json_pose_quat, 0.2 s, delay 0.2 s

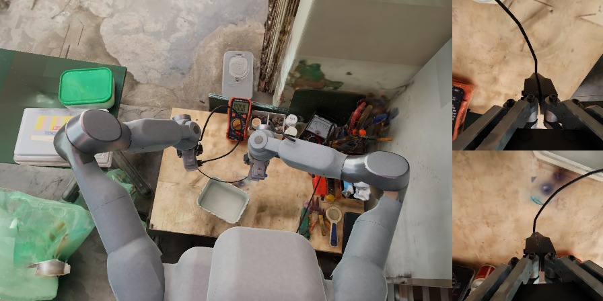R 446 -23 99, 8 3 -100, 4 100 3, 2. L 456 215 99, 9 0 -100, -29 96 -3, 2. Camera 40 59 1408, 33 2 -94, 10 -99 1
{"right": {"position": [0.446, -0.023, 0.099], "rotation": [0.042, 0.019, 0.999, 0.014], "gripper": 0.002}, "left": {"position": [0.456, 0.215, 0.099], "rotation": [0.045, -0.145, 0.988, -0.007], "gripper": 0.002}}

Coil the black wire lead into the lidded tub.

{"right": {"position": [0.424, -0.015, 0.102], "rotation": [0.047, -0.065, 0.997, 0.024], "gripper": 0.000}, "left": {"position": [0.443, 0.196, 0.099], "rotation": [0.049, 0.006, 0.999, -0.022], "gripper": 0.000}}
